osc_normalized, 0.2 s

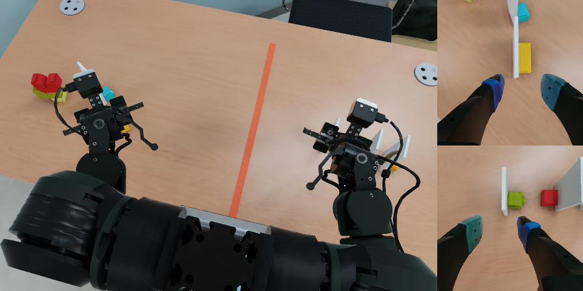R 335 -200 154, 63 -9 -77, -19 -98 -4, 32. L 268 328 163, 48 44 -76, 63 -77 -5, 34. Camera -9 -5 797, 38 9 -92, 23 -97 0

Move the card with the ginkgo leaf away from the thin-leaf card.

done
